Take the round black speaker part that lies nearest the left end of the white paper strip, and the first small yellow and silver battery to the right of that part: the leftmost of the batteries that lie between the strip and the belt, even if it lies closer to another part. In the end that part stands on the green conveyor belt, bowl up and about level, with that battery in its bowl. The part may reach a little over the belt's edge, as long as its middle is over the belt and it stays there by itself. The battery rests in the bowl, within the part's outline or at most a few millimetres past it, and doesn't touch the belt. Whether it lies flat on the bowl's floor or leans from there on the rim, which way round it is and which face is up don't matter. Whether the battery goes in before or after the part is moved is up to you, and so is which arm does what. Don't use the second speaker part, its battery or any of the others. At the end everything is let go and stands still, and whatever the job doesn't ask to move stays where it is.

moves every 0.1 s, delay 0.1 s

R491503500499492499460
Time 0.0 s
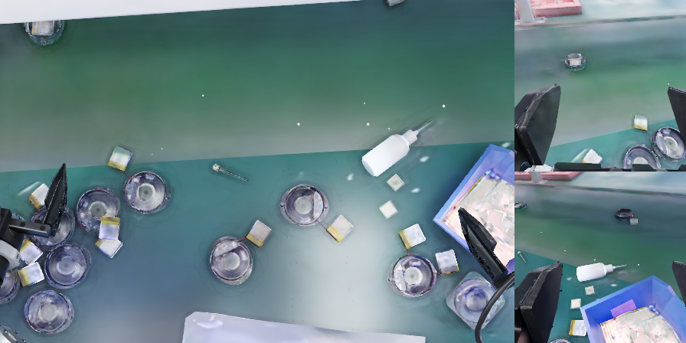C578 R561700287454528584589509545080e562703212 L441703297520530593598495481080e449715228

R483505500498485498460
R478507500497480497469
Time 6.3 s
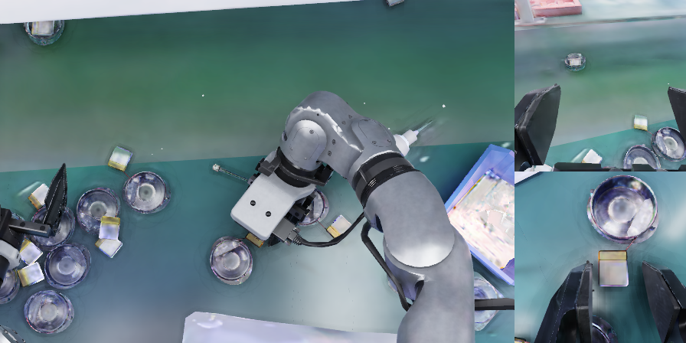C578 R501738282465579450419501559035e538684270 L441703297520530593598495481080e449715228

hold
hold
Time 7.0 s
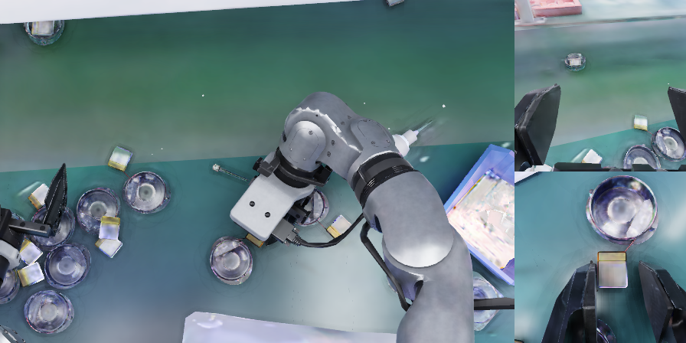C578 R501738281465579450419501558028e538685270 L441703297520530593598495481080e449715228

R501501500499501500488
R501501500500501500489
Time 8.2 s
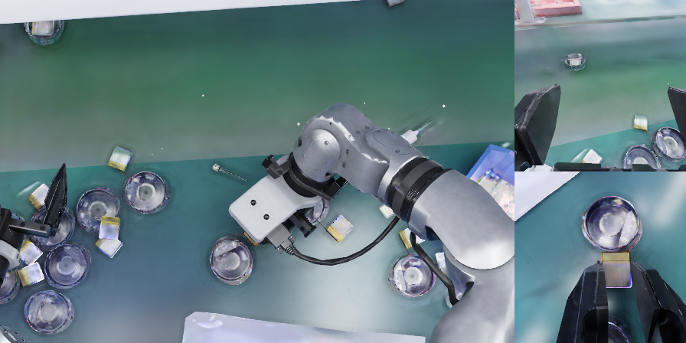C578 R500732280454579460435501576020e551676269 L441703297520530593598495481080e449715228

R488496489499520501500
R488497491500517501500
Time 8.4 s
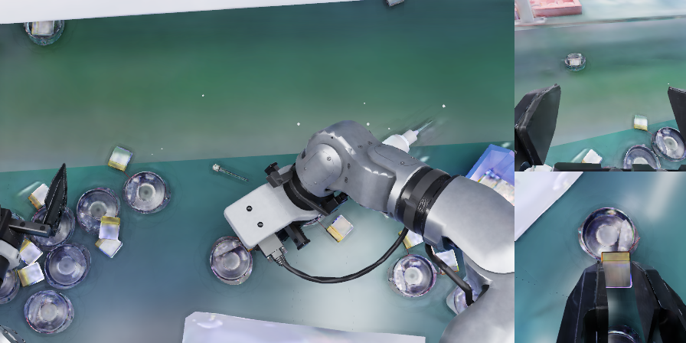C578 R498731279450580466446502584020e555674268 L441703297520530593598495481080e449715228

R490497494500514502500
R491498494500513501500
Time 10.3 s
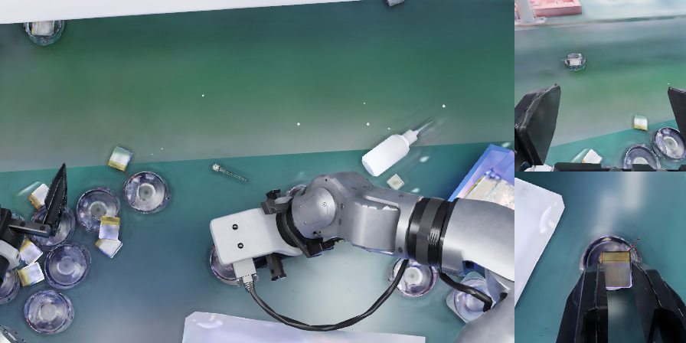C578 R494732275441579482471501596020e558673266 L441703297520530593598495481080e449715228

R501510498
R501510499
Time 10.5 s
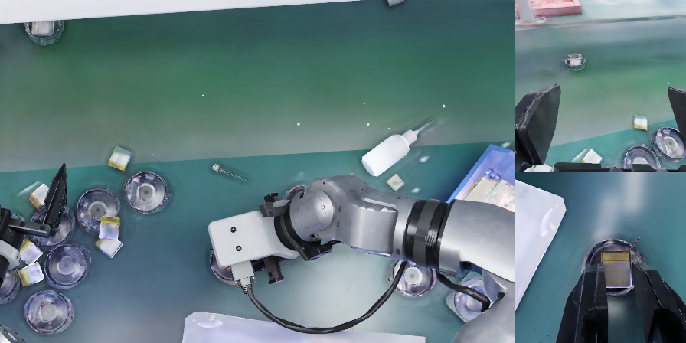C578 R493733274441578481472502596020e558674266 L441703297520530593598495481080e449715228

R500511499
R500511500
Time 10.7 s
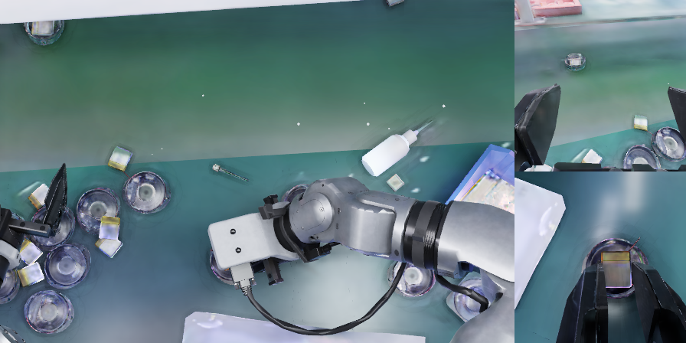C578 R493734274441578481472502596020e558675266 L441703297520530593598495481080e449715228

R501509500
R502506500
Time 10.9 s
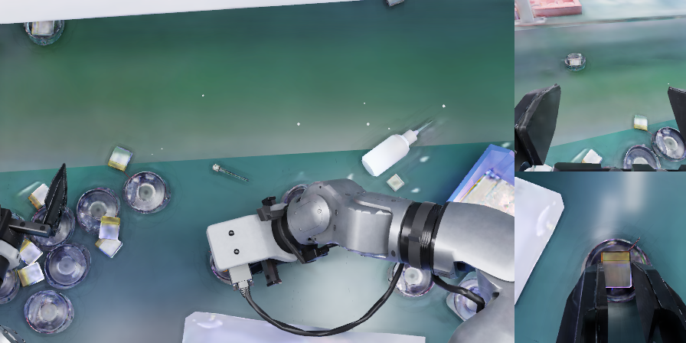C578 R492735274441578481472502596020e557676266 L441703297520530593598495481080e449715228

R502504499
R502503499
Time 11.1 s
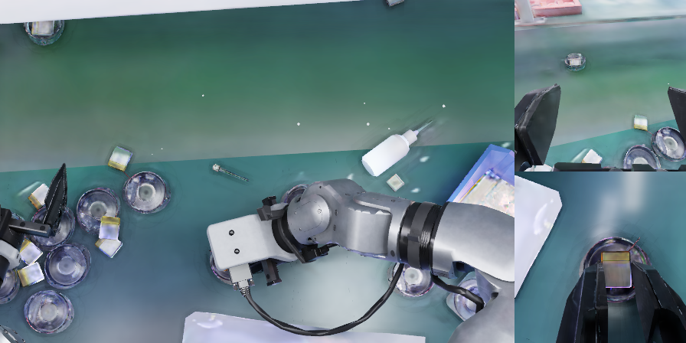C578 R493736274441579482472501596020e557676266 L441703297520530593598495481080e449715228

R502503499
R502503499
R501502499
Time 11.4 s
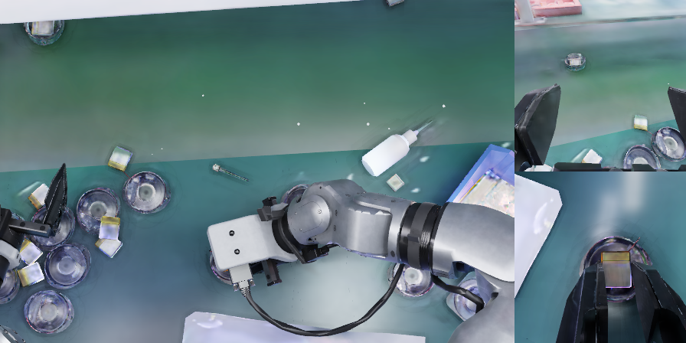C578 R493736274441579482472501596020e557676266 L441703297520530593598495481080e449715228

hold
hold
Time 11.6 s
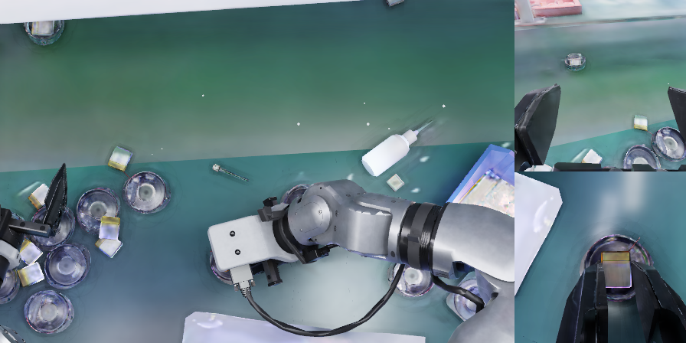C578 R493736274441579482472501596020e557676266 L441703297520530593598495481080e449715228

hold
R500500500500500500514
R500500500500500500506
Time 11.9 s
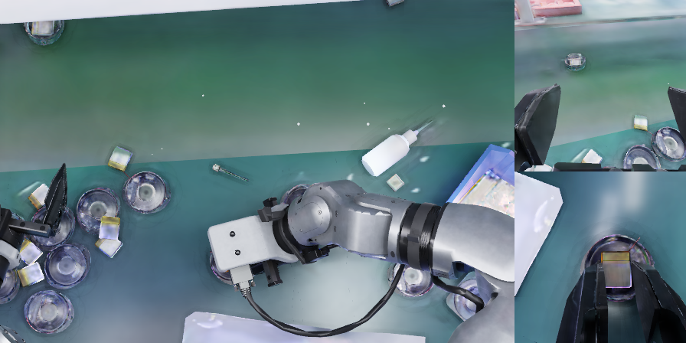C578 R493736274441579481472501596022e557677266 L441703297520530593598494481080e449715228

R500494500
R500488500
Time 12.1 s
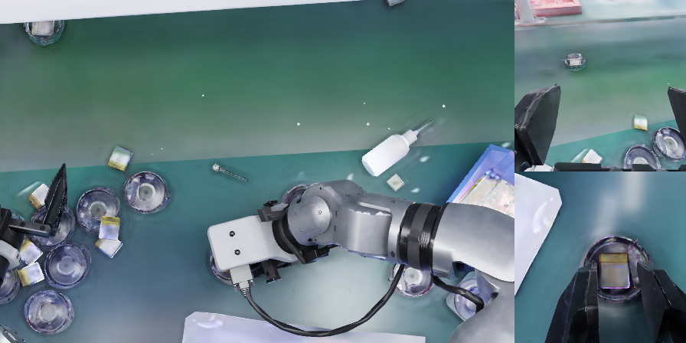C578 R493736274441579482472501596027e557676266 L441703297520530593598494481080e449715228

R499488500
R497492500
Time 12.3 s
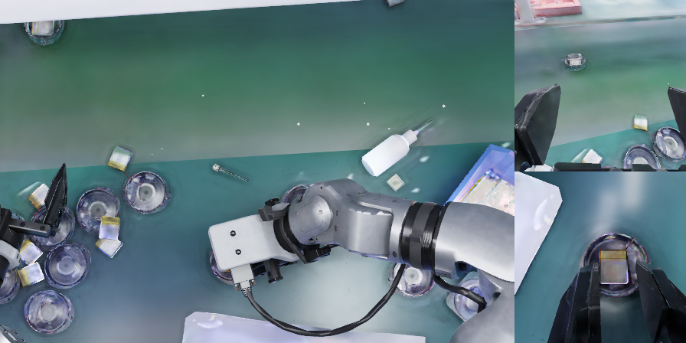C578 R493736274442580482472500596026e557676266 L441703297520530593598494481080e449715228

R498496500
R498496500
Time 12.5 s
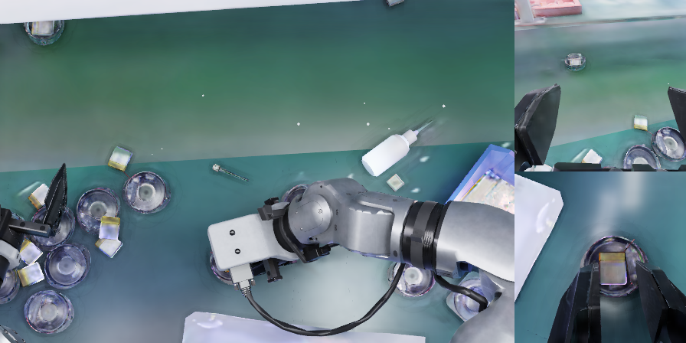C578 R493734274442580483472500596026e557675266 L441703297520530593598494481080e449715228

R498496500
R498497500
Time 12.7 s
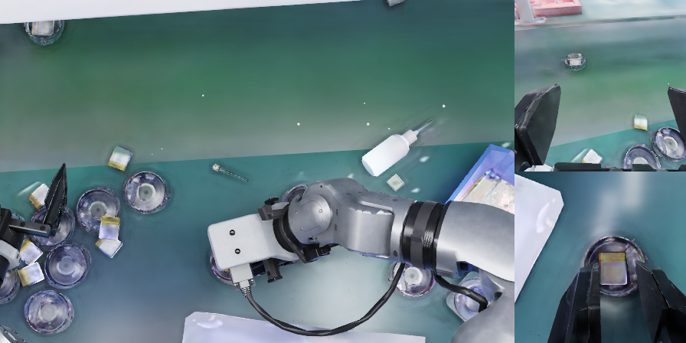C578 R493734274442580482472501596026e557675266 L441703297520530593598494481080e449715228

R499498501
hold
